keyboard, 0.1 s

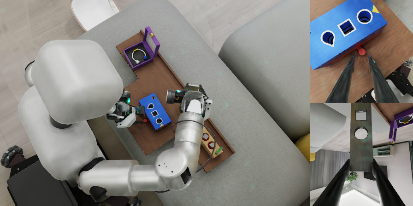R 123 865 329, 13 64 76, -99 0 16, 36. L -53 1064 275, 64 77 -3, -4 0 -100, 24. Camera 1145, 0 95 30, 100 0 0

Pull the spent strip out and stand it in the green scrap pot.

R> x36 L> x1
